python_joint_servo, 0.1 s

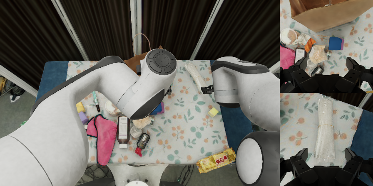R joints -14 22 4 -128 70 163 -148, 589 -359 82, 45 22 -87, 44 -90 0, 79. L joints -9 -3 -26 -129 7 131 -97, 445 -46 248, 13 5 -99, 22 -98 -2, 85. Camera 192 -31 887, 39 4 -92, 5 -100 -2
right.servo_j([-0.242, 0.382, 0.072, -2.230, 1.229, 2.853, -2.577])
right.gripper.move(0.079)
left.servo_j([-0.159, -0.044, -0.461, -2.254, 0.122, 2.288, -1.701])
left.gripper.move(0.085)

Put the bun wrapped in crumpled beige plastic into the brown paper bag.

left.servo_j([-0.155, -0.067, -0.455, -2.405, 0.131, 2.453, -1.664])
